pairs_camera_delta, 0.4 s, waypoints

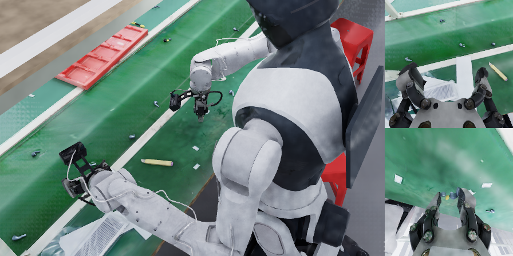R 34 -47 1463, 0 68 74, 0 -74 68, 40. L -331 144 1093, -56 -6 83, 74 -50 46, 120. Camera 1102, 0 -67 -74

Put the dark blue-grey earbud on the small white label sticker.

R: position x=-52 y=+36 z=-34 rotation rx=+0.8 ry=-8.7 rz=-10.1 grip=-40
